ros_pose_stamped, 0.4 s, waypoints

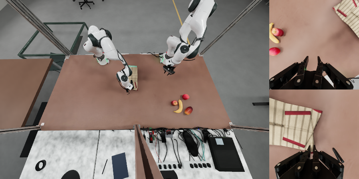R 504 -113 21, 0 0 -100, 97 22 0, 12. L 374 384 243, 0 0 -100, -70 -72 0, 39. Camera 877 -12 1040, -35 1 -94, 1 100 0
right_pose: {position: {x: 0.5038, y: -0.1134, z: 0.0206}, orientation: {x: -0.622, y: -0.783, z: 0.001, w: 0.002}}
right_gripper: {position: 0.0121}
left_pose: {position: {x: 0.3740, y: 0.3843, z: 0.2427}, orientation: {x: -0.926, y: 0.376, z: 0.003, w: 0.001}}
left_gripper: {position: 0.0385}

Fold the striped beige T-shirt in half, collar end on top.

right_pose: {position: {x: 0.4986, y: -0.1130, z: 0.0445}, orientation: {x: -0.629, y: -0.777, z: 0.019, w: -0.023}}
right_gripper: {position: 0.0003}
left_pose: {position: {x: 0.3741, y: 0.3844, z: 0.2427}, orientation: {x: -0.926, y: 0.376, z: 0.003, w: 0.001}}
left_gripper: {position: 0.0381}
